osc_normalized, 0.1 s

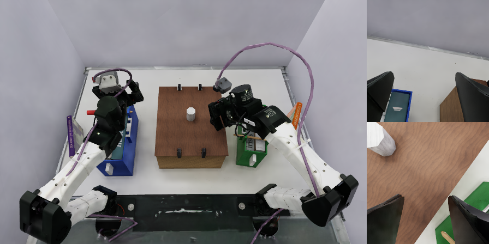R 281 -125 244, 62 43 -66, 57 -83 -1, 59. L 372 224 310, 100 5 1, 5 -98 21, 86. Camera -162 15 944, 51 -1 -86, -1 -100 0

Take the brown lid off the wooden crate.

[-0.008, 0.050, 0.006, 0.010, -0.009, 0.034, -0.40, 0.000, 0.000, 0.000, 0.000, 0.000, 0.000, -1.00]
